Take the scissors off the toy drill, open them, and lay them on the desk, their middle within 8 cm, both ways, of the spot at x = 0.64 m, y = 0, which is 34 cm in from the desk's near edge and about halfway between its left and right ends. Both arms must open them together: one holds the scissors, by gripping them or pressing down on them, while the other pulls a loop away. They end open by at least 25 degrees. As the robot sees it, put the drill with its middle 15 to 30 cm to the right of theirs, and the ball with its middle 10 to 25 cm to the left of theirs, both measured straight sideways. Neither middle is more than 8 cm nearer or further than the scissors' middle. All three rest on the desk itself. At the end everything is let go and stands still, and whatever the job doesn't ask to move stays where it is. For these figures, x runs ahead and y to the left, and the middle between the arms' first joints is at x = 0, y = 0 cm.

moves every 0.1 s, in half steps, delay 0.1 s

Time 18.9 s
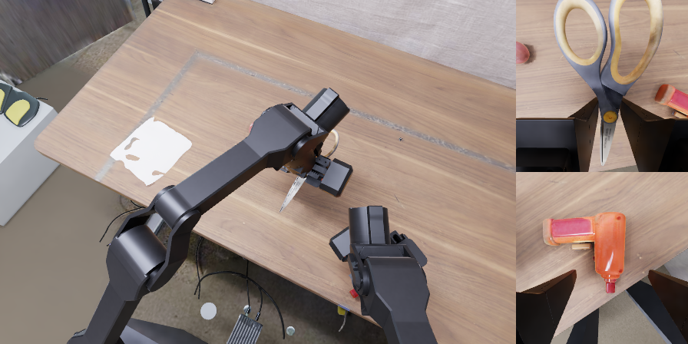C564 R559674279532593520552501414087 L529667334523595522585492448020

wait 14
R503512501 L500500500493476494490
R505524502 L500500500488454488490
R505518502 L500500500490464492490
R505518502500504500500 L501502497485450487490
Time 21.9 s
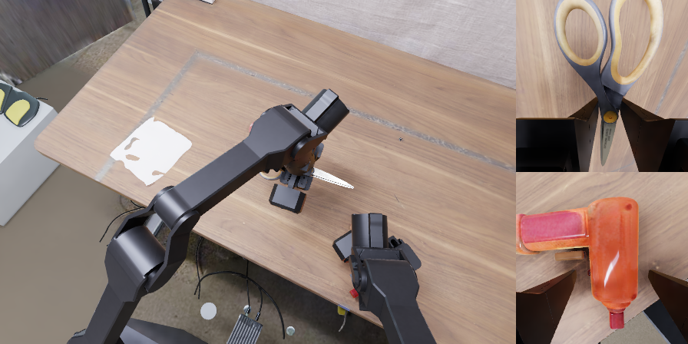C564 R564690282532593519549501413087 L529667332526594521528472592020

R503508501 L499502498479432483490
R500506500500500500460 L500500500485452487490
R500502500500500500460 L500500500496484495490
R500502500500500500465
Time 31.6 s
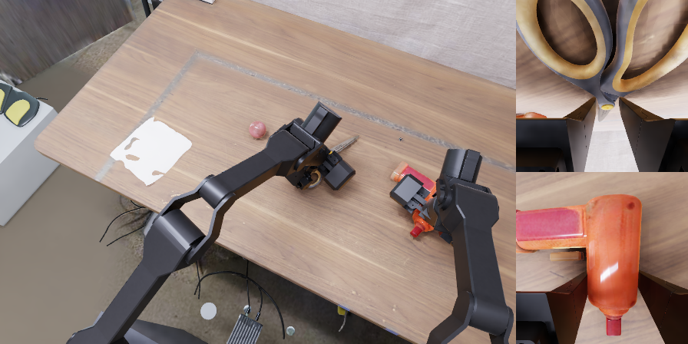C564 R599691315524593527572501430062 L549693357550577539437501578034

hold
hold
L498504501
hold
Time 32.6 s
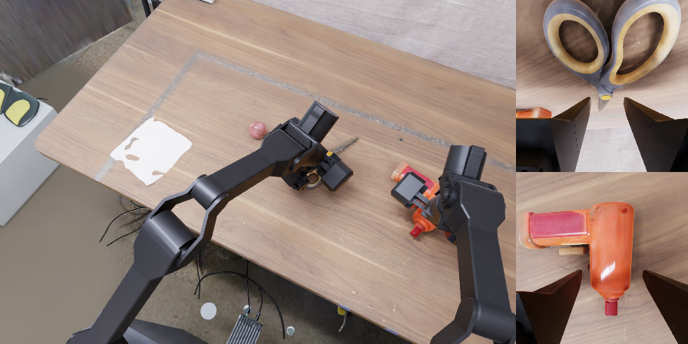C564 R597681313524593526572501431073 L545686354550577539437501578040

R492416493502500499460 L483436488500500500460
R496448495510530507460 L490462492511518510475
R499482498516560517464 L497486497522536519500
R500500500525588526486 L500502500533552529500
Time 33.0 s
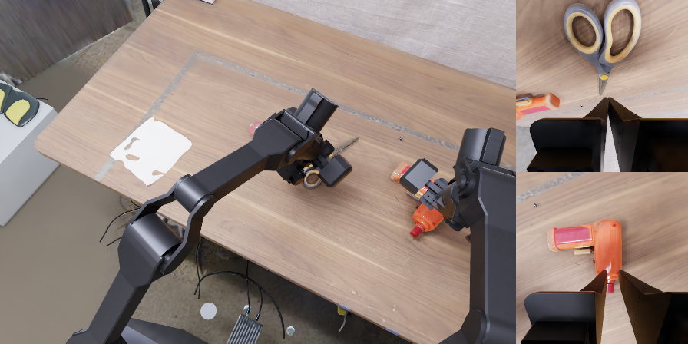C564 R596670313525593527557509418000 L543677352550577539447491584000

R500500500529602529500 L500502500538558531500
R499500498531608530500 L500500500542562534500
R500498500531608530500 L500500500542564534500
R502502499531606530500 L500498500541564532500
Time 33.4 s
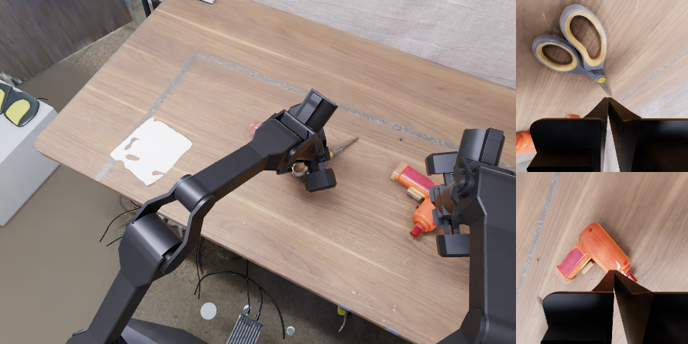C564 R596670314527593527495529404000 L543678352550578538485465592000

R502498499531606530500 L500498500541564532500
R500500500527592525500 L499500503535554528500
R501498502523578522500 L500498500531546523500
R500500500512540512500 L502498499517524512500
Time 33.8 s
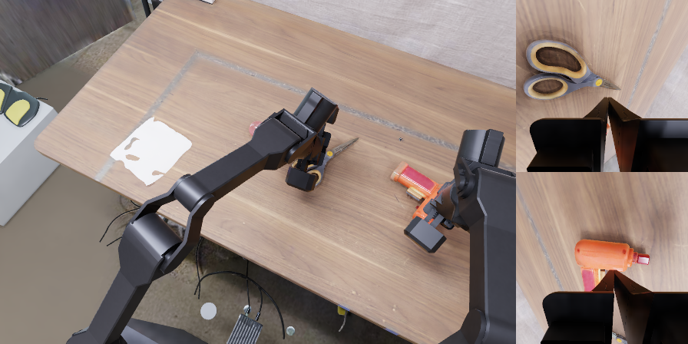C564 R597670314529592525429539442000 L542678353549579537534443575000

R500498500503514503500 L501502497504508505500
hold
hold
hold
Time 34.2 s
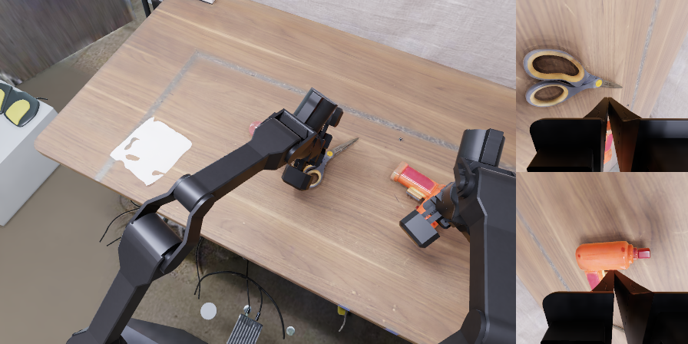C564 R597670314529592525424538447000 L542678353549579537538442572000

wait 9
L496502502501502502500
L487504506502510508500
L477508506502522514500
L468510506501530517500
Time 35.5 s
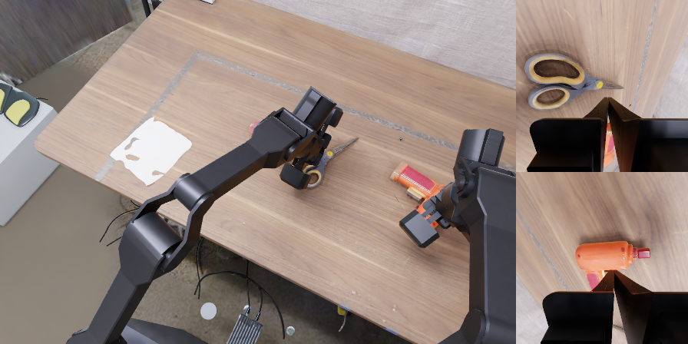C564 R597670314529592525424538447000 L541678353548580535543443570000

L462510504499534518500
L460508503499536518500
L462504504500534513500
L472504502500528509500
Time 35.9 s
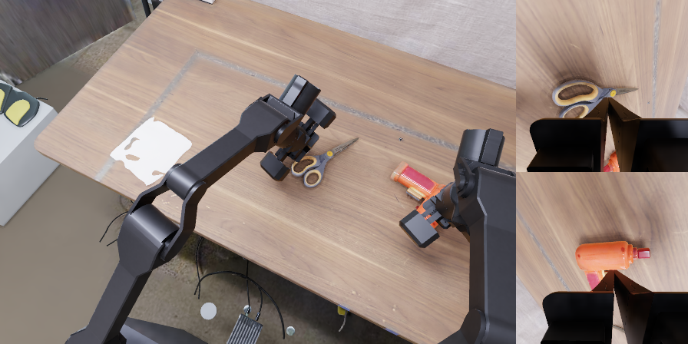C564 R597670314529592525424538447000 L532680354545586522567450555000

L480504500500516504500
L491500500501506502500
hold
hold
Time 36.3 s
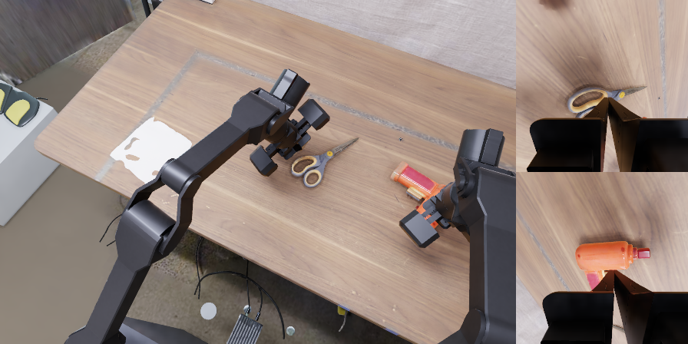C564 R597670314529592525424538447000 L529681354545587519572452551000

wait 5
R477506517506500504500
R419522559518500516500
R342542601532498531500
R276552616536496545500
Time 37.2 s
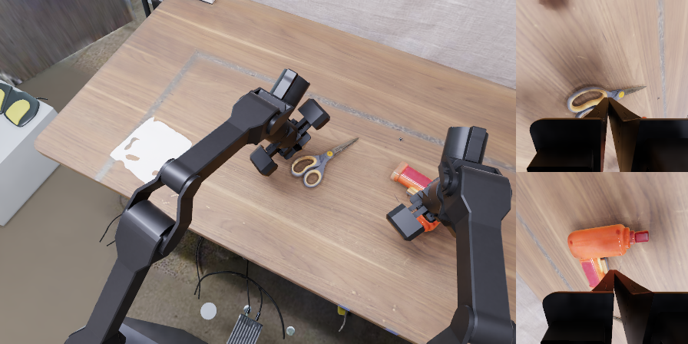C564 R582673325521591535420537452000 L529681354545587519572452550000

R254552597532496551500
R279542566523496549500
R351524535513496534500
R440510512504498514500
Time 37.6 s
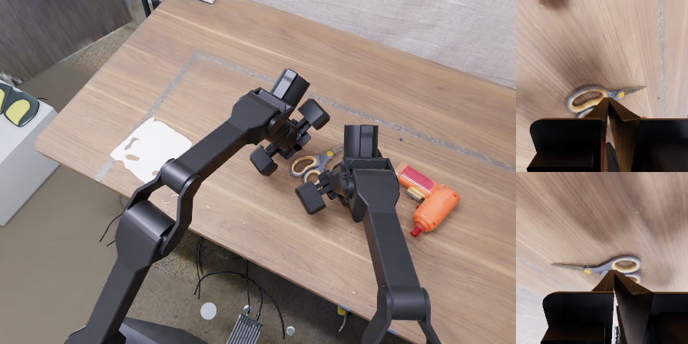C564 R538682339491586551413518455000 L529681354545587519572452551000

R492502502
hold
hold
hold
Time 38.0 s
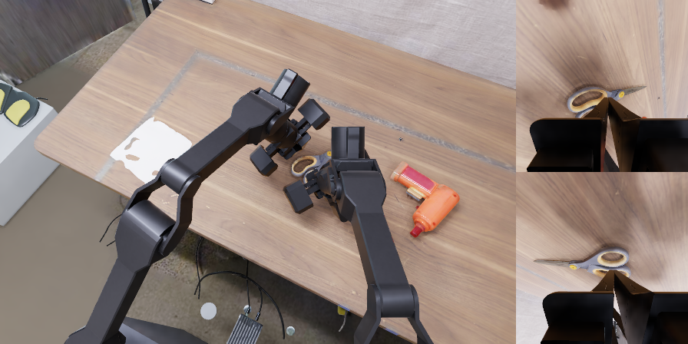C564 R538682339491586551412517455000 L529681354545587519572452551000

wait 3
R500502500 L500504500
R501504502 L502508499
R501506502 L502510499
R502506504 L502510499
R499508503 L500512500
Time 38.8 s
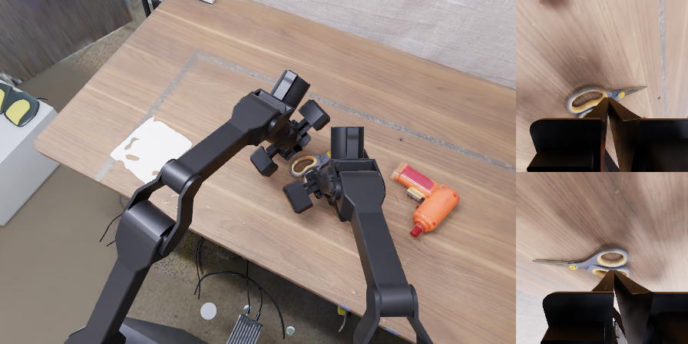C564 R538683340491586551413517455000 L530681354545587519572452550000

R499508503 L501512497
R499508503 L502510499
R503510501 L502512499
R502506504 L500510500
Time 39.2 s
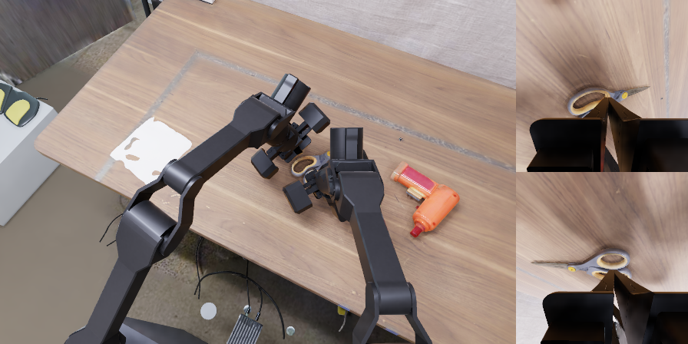C564 R538684340491586551413517455000 L530683354545587519572452550000

R501508502 L502510499
R501508502 L501512497
R501510502 L501512497
R502508504 L502510499
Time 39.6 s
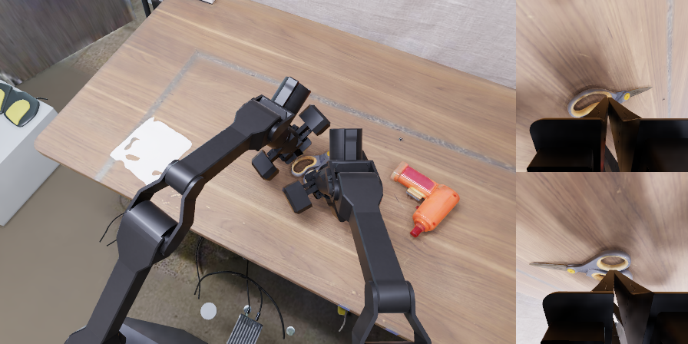C564 R538686340491586551413517455000 L530686353545587519572452550000

R502506504 L504508498
R502506504 L502512499
R499506503 L500512500
R499508503 L498512501
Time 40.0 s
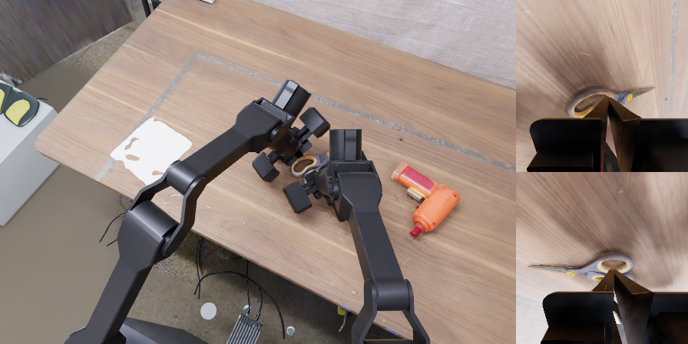C564 R538687341491586551412517455000 L531687353546587519572451550000

R499510503 L500512500
R502510504 L500512500
R502512504 L500510500
R500508504 L500510500
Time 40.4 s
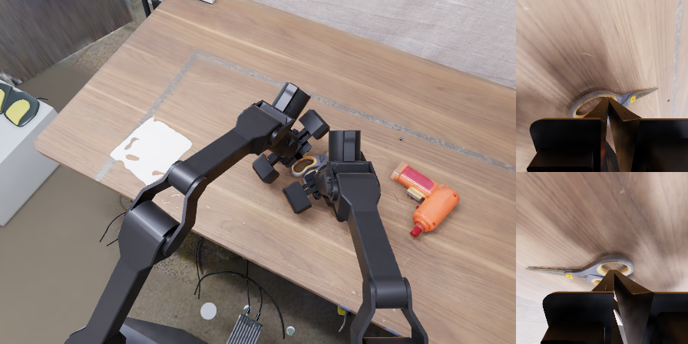C564 R538689341491586551412517455000 L531689353546587519572451550000

R497508503 L500510500
R500508504 L499512498
R499508503 L500512500
R500508504 L500512500
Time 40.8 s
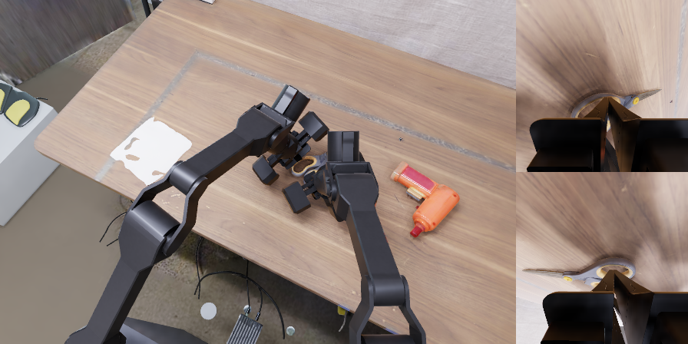C564 R538690342491586551413517455000 L531691353546587519572452550000

R500508504 L500510500
R499510503 L500510500
R499510503 L500512500
R499510503 L500510500
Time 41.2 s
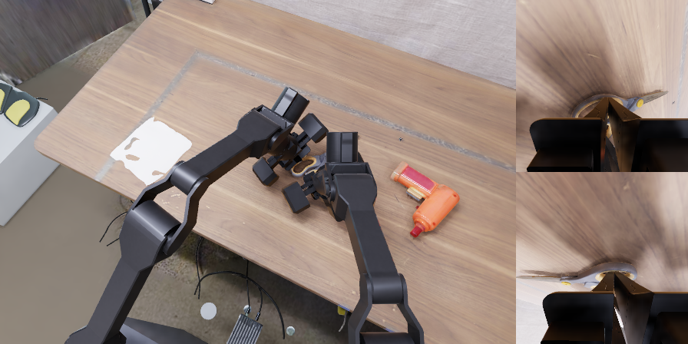C564 R538692343491586551413518455000 L531692353546587519572451550000

R502512504 L499514498
R500500500 L500500500
R500500500 L500500500500500500500
L499504498
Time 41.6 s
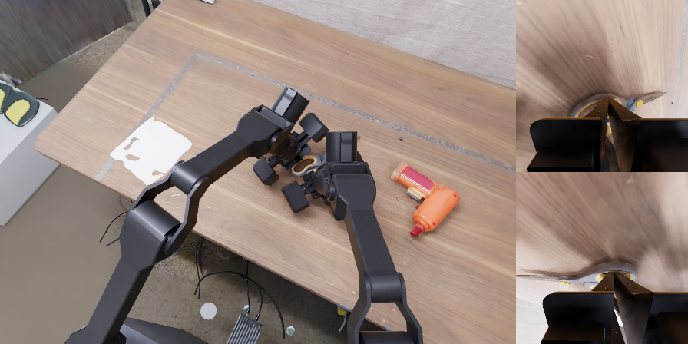C564 R538692343491585551413518455000 L531692354546587519571451550000

L499504498
hold
L499506498
R499502498 L500510500
R501504497 L499512498
R512506492 L500510500
